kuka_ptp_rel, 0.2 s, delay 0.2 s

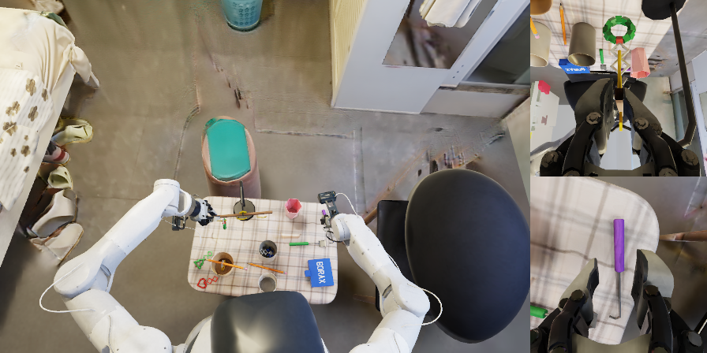R joints -41 -50 13 -64 -22 10 39, 552 -248 60, 46 14 -88, 30 -95 1, 33. L joints 33 -39 -19 -85 -149 50 40, 455 198 246, 8 -50 -87, 99 15 0, 8. Camera 77 6 1433, 42 2 -91, 7 -100 2

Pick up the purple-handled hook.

R: PTP_REL {A1 -0.05, A2 -1.28, A3 -0.09, A4 2.33, A5 -0.17, A6 -0.95, A7 -0.62}
R: GRIP(34.3)
L: GRIP(0.0)
